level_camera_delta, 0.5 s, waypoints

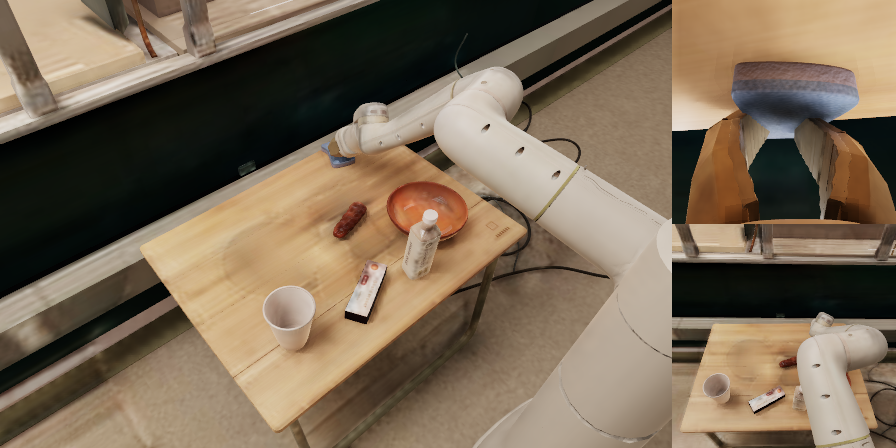R 8 934 1184, -33 73 61, -88 0 -47, 69. Camera 952, 0 73 69, 100 0 0

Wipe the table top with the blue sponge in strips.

R601501583500514500461
